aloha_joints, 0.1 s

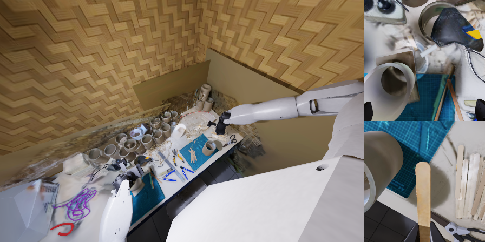R joints -40 -82 86 103 -65 -48 8, 336 -461 181, -5 7 -100, 52 -85 -8, 9. L joints -9 33 -21 -116 78 54 -59, 442 213 229, 42 0 -91, 0 -100 0, 89. Torso joints -132. Base. Head -35 55. Camera 184 14 944, 46 -33 -82, -58 -81 0
[-0.153, 0.568, -0.365, -2.023, 1.355, 0.945, -1.036, 0.99, -0.698, -1.431, 1.508, 1.797, -1.128, -0.833, 0.136, 0.10, -0.132, 0.000, 0.000, 0.000, -0.614, 0.969]

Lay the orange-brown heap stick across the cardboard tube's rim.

[-0.153, 0.568, -0.365, -2.023, 1.355, 0.945, -1.036, 0.99, -0.685, -1.419, 1.507, 1.839, -1.180, -0.842, 0.064, 0.07, -0.132, 0.000, 0.000, 0.000, -0.614, 0.971]
